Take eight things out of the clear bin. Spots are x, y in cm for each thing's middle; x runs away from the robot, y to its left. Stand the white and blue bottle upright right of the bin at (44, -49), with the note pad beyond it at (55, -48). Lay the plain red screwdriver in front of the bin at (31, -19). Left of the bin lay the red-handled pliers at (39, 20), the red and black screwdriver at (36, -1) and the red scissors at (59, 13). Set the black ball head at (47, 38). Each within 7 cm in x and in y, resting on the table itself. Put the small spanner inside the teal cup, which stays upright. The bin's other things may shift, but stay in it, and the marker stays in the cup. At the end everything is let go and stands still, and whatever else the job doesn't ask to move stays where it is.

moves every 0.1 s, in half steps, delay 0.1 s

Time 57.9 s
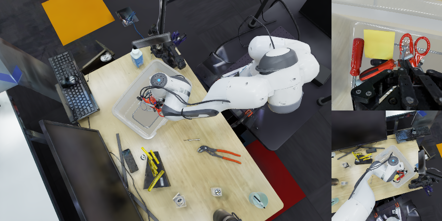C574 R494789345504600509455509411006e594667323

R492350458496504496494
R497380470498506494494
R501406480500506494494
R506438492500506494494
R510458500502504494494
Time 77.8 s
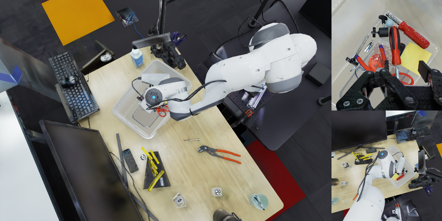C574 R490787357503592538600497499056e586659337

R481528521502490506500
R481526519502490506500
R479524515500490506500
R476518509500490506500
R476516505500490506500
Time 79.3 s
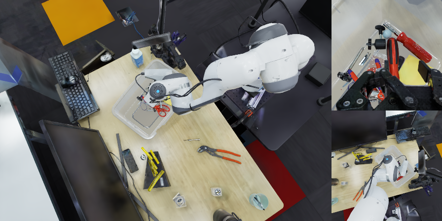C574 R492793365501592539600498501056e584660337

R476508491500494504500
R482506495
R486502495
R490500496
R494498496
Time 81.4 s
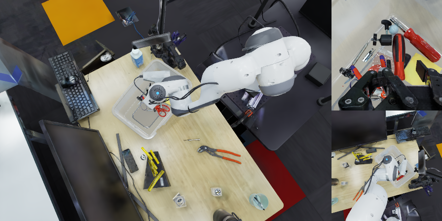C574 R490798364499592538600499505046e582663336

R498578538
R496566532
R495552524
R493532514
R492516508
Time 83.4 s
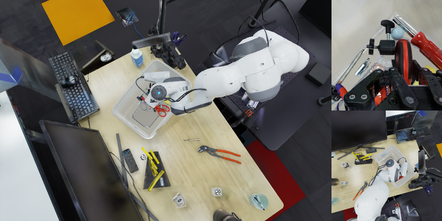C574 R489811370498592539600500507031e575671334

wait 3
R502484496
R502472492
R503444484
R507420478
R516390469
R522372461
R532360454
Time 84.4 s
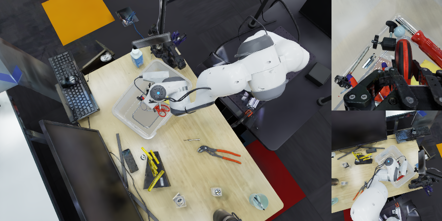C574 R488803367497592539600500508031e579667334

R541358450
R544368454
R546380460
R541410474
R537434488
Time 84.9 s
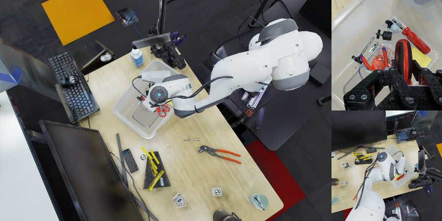C574 R490778355497592538600500508031e591655339

R530462501
R526480509
R521488513
R519490513
R517490511
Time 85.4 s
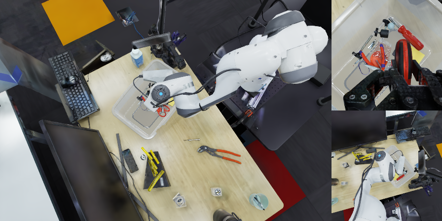C574 R492774354497593537600500508031e595651342

R515488511
R516490507
R512492503
R508494500
R504496500
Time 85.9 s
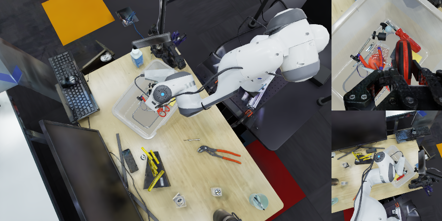C574 R494773355498592539600500507031e596650343

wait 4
R496502500
R496502500
R496502500
R496502500
R496502500
R504494492
R513486483
R530480461
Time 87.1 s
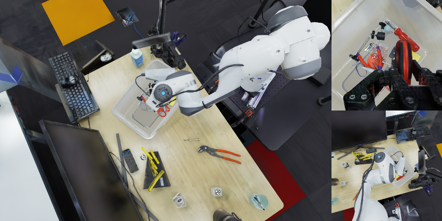C574 R495772355498592539600500507031e597649345

R543474442502500500490
R554472427
R558474421500500498490
R560476423500502496490
R558478427
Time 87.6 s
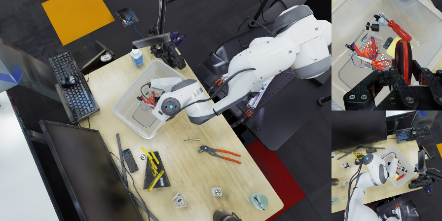C574 R503769341498591542600500506031e602648345

R556482429
R554482427500502498490
R559492431
R563502433500500498490
R569520445
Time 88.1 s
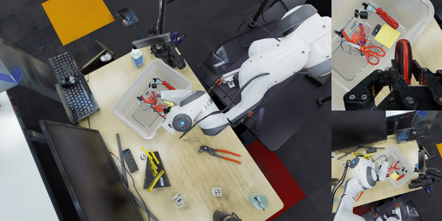C574 R514768328499590544600499505031e606646344

R574534460
R575550480
R575562492494500498490
R570570503492498498490
R568574509490498500490
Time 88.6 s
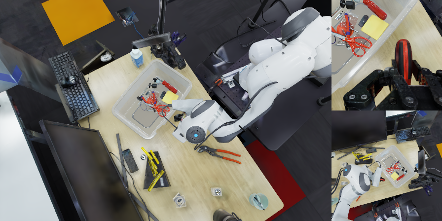C574 R525775324499589546600498506031e609647343

R565576515490498500490
R565576519488500499490
R563576521488500499490
R561576521488500499490
R561576521490500500490
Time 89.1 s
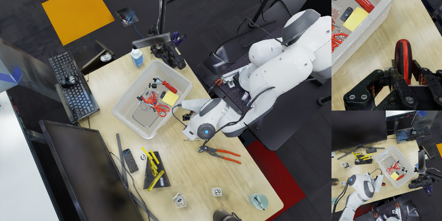C574 R537790329497590544600499508031e611647342

R559576519490502500490
R543558514492502500490
R531556514494504500490
R521554513494504502490
R517554513494504502490
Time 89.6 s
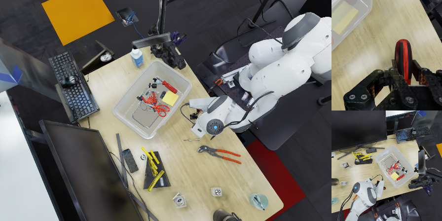C574 R545800331497591541600499509031e611648340

R511552515
R507548514
R502542510
R500536508
R498532508
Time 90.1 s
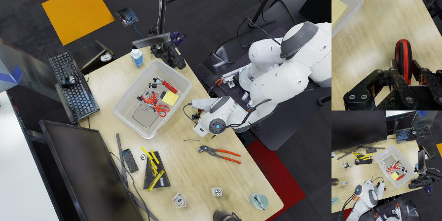C574 R548806333496591540600501508031e611651335

R496532506
R496532506
R494530506
R494522506
R492518504
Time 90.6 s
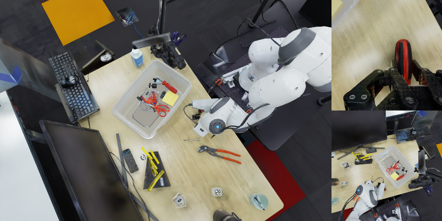C574 R549810333496591540600501508031e610653332

R492514502
R492512500
R492512502496500498517
R492512502496500498517
R492510502498500498517
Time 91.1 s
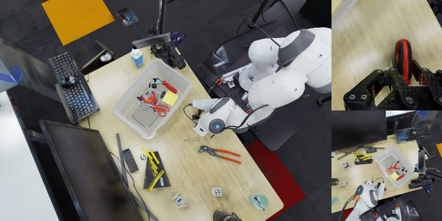C574 R549811333496592540600501508034e610654332

R492506502498500500512
R496504500
hold
hold
hold
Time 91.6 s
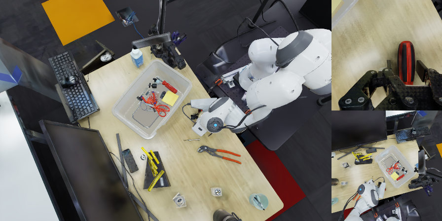C574 R548812334497592538600500508048e609654331

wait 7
R500490496
R500480492
R493450480502500498500
R485422469
R464390456502498496500
R446370449500498494500
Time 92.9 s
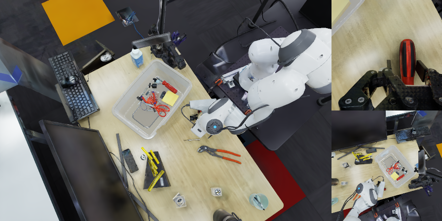C574 R545808331496592540600500509048e610653333

R430364451498500492500
R418364456498498492500
R411376468498490492500
R407390479500484492500
R408410495500478494500
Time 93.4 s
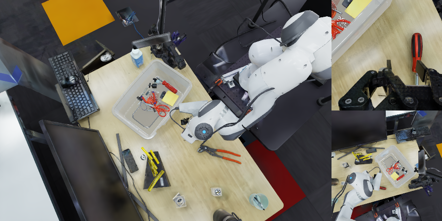C574 R531786321499593537599497511048e609647342

R408424505498472494500
R409436516498466496500
R411442524496462494500
R410450530494458494505
R408456532492454494505
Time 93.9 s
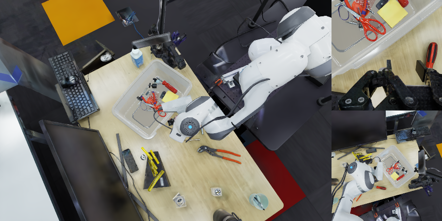C574 R514775320495594533595494531048e605647344

R412472534492450496506
R420486534492448496500
R430506537492448496500
R438520539492448494500
R446538543494448496500
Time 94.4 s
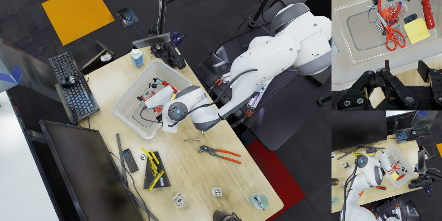C574 R497772327488596524577494563054e599647347

R451554552496448496500
R461568552498450498500
R470572549498454498500
R480558537500464498500
R486550531500472500500
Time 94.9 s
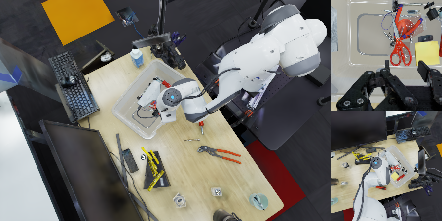C574 R489783336483597517554495584054e593650346

R491540524498476500500
R493534518498480500500
R495530518498482500500
R495524516498486500500
R497518512498490500500
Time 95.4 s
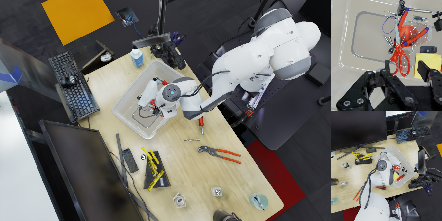C574 R487789340481597515544495590054e588653346

R500516510498490500500
R500516508498490500500
R500516510498490498500
R500518510498492498500
R500512508500494500500
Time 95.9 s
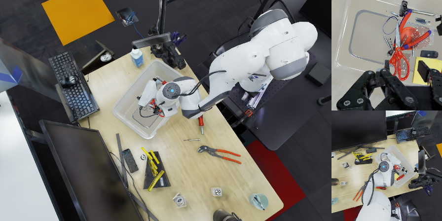C574 R487792341480597513538495592054e586654346

R500508506
R502504502
R504502500
R504502500
R504502500
R504502502
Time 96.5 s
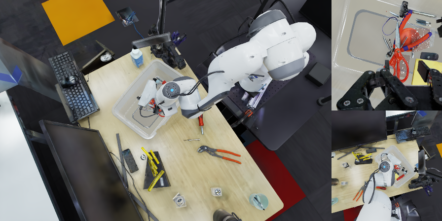C574 R486793342480597513537495593054e585654346

R504500502
hold
hold
hold
hold
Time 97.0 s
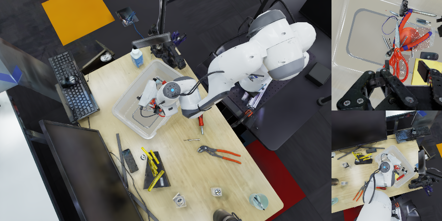C574 R486794342480597513536495593054e584654346

hold
R496514502498498500491
R490532504498496500491
R484554507498494498483
R480572509500496498491
R475582511502498500492
R472586507
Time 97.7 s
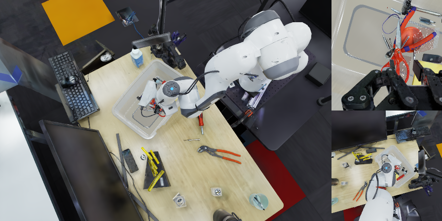C574 R486799343480597510533497594037e581656347

R472576503e443556485
R472566501e448548491
R476542499
R478524501
R488518501
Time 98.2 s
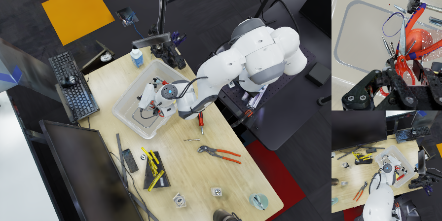C574 R484809344479597510532497595037e573663346

R490514500
R492514498
R492514498
R492512500
R494510500
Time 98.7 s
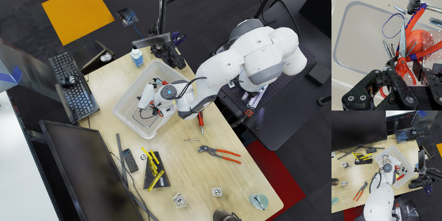C574 R483811344479597511532497595037e572664346

R496506500
hold
R500496500500500498463
R500494500500500498463
R502494500500500500463
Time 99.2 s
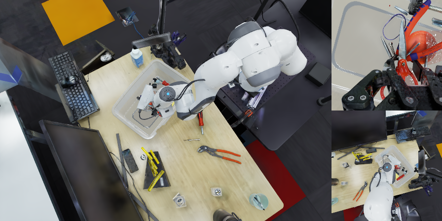C574 R482812344480597512533496594031e571665345

R502496502500500500476
R504496502500500500476
R504496502500500500476
R504496502
R504496502
R504496502
R504496502
R506482502
R506468500
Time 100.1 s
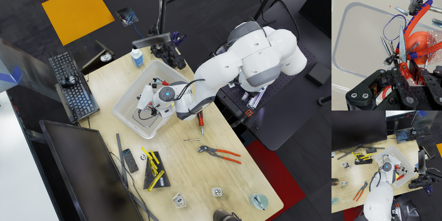C574 R482812344480597512533495594024e572665345

R510440496
R516418493
R521392489
R525376487
R527364487
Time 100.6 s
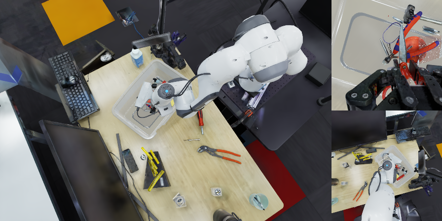C574 R481801344479597513533495594024e577659348

R527358487
R525364487
R523374487
R521406487
R517434487
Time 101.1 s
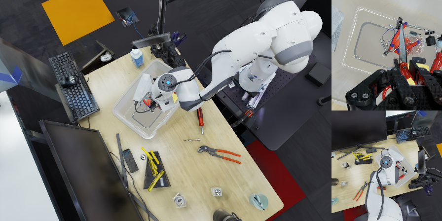C574 R482775344480597513533494594024e590647356

R515466487
R511488489
R509500488
R507502488
R505500488
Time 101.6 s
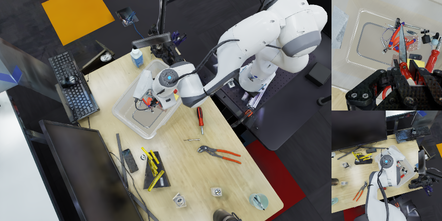C574 R483769343480597512534495594024e594644361

R503498488
R502498490
R500498494
hold
hold
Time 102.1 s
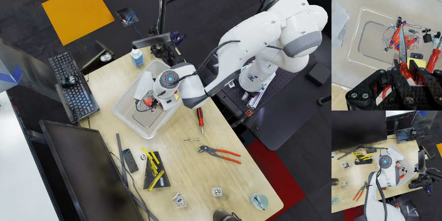C574 R484769342480597512533495594024e594644360

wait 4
R507498486498498500490
R513494473498496500490
R527490449496492498490
R538486430496490496490
R546486416496488496490
R552486412498488494490
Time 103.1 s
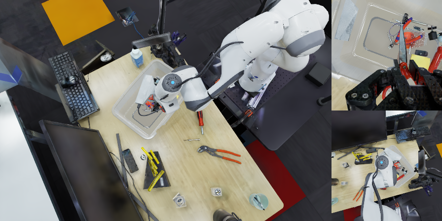C574 R487768335480597510530496595024e595644360

R554490415498488494490
R554494419498488494490
R552500422498488494490
R552504422500488494490
R554510423500490494490
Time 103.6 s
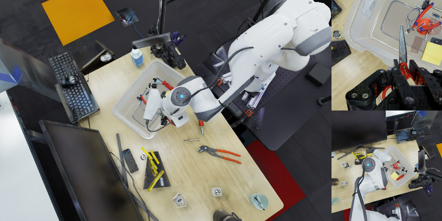C574 R496767318481598507521498598024e599643360

R554512421500490496490
R554518423500490496490
R554522423500490496490
R552528424500492496490
R550534424500492496490
